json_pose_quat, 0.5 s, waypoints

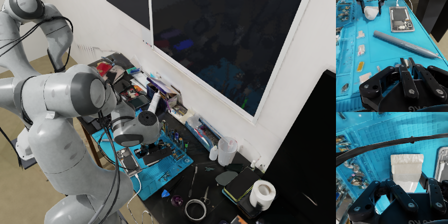R 331 -113 15, 5 13 -99, -96 27 -2, 55. L 279 127 18, -17 -80 -58, -98 21 0, 13. Camera -3 -650 1057, 42 50 -76, 77 -64 0
{"right": {"position": [0.331, -0.113, 0.015], "rotation": [0.060, -0.603, 0.795, 0.035], "gripper": 0.055}, "left": {"position": [0.279, 0.127, 0.018], "rotation": [0.356, 0.558, -0.692, 0.288], "gripper": 0.013}}

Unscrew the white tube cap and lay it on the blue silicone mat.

{"right": {"position": [0.332, -0.113, 0.016], "rotation": [0.061, -0.603, 0.795, 0.031], "gripper": 0.072}, "left": {"position": [0.279, 0.127, 0.019], "rotation": [0.359, 0.556, -0.690, 0.291], "gripper": 0.034}}
